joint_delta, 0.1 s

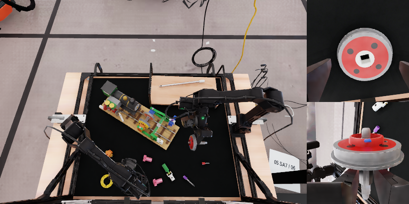R joints -7 90 64 -68 -53 -13, -106 -189 184, -79 7 -61, 61 12 -78, 16. L joints -39 127 95 -58 1 -117, -267 136 31, -1 1 -100, -21 -98 0, 79. Camera -297 6 1043, 41 1 -91, 1 -100 -1

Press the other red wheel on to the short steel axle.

R500500500500500500484 L499509490518497499501
